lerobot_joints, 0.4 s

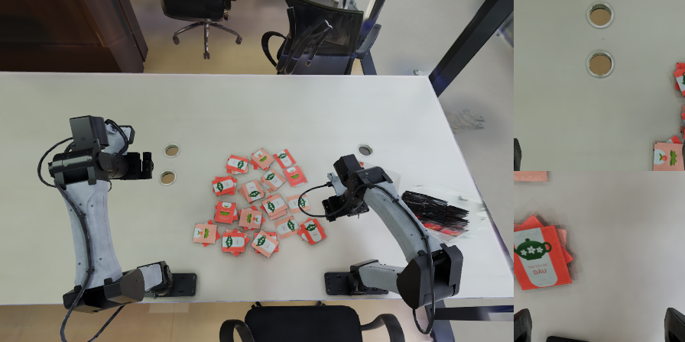R joints 15 77 61 -74 0 1, 202 -253 119, -1 1 -100, 25 -97 -1, 82. L joints 13 76 98 -83 5 10, 273 356 305, 48 1 -88, 2 -100 0, 98. Camera -88 38 969, 46 -3 -89, -1 -100 2
{"right_j1.pos": 15.2, "right_j2.pos": 76.9, "right_j3.pos": 60.5, "right_j4.pos": -74.2, "right_j5.pos": -0.4, "right_j6.pos": 1.2, "right_grip.pos": 83, "left_j1.pos": 12.7, "left_j2.pos": 76.1, "left_j3.pos": 97.8, "left_j4.pos": -83.5, "left_j5.pos": 5.5, "left_j6.pos": 10.3, "left_grip.pos": 100}

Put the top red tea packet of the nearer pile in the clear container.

{"right_j1.pos": 36.1, "right_j2.pos": 73.2, "right_j3.pos": 48.6, "right_j4.pos": -66.0, "right_j5.pos": -0.2, "right_j6.pos": 12.2, "right_grip.pos": 84, "left_j1.pos": 12.7, "left_j2.pos": 76.1, "left_j3.pos": 97.8, "left_j4.pos": -83.5, "left_j5.pos": 5.5, "left_j6.pos": 10.3, "left_grip.pos": 100}
